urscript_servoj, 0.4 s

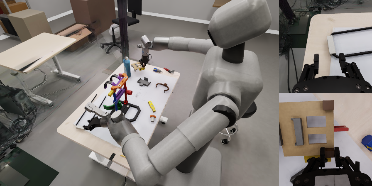R joints 65 37 -62 -41 129 44 -68, 570 -448 89, 17 -21 -96, -66 -75 5, 18. L joints -50 46 81 -86 -82 3 44, 598 278 94, 86 13 -50, 10 -99 -8, 37. Camera 95 614 844, 32 -65 -69, -90 -44 0
servoj([1.1371, 0.6470, -1.0888, -0.7193, 2.2587, 0.7632, -1.1869]) # right
rq_move(191) # right
servoj([-0.8746, 0.8113, 1.4137, -1.5083, -1.4347, 0.0572, 0.7712]) # left
rq_move(119) # left

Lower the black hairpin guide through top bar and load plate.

servoj([1.1371, 0.6481, -1.0888, -0.7193, 2.2594, 0.7625, -1.1866]) # right
rq_move(255) # right
servoj([-0.8385, 0.7007, 1.4084, -1.3507, -1.4345, -0.0217, 0.7519]) # left
rq_move(117) # left
